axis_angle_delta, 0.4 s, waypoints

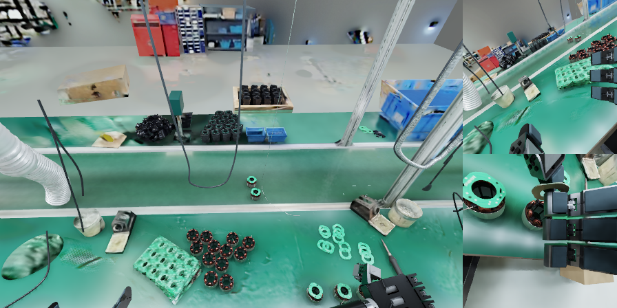R 297 -442 55, 32 8 -95, 39 90 21, 0, tips -113 -76 121, -81 -75 109, -58 -93 109, -36 -110 102. L 218 409 141, 89 29 -35, 30 -95 -3, 114, tips -111 41 144, -161 175 130, -136 197 130, -109 215 122. Base. Camera 41 2 819, 75 0 -66, 0 -100 0

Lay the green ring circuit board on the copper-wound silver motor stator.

right position: 0.0 0.0 -0.4; rotation: 0.49 0.22 -0.85 0.1; thumb: 0.0 -0.1 -0.1; index: 0.0 0.0 0.0; middle: 0.0 0.0 0.0; ring: 0.0 0.0 0.0
left position: 0.0 0.0 0.0; thumb: 0.0 0.0 0.0; index: 0.0 -0.1 0.0; middle: 0.1 -0.1 0.0; ring: 0.0 0.0 0.0
base: 0.0 0.0 0.0
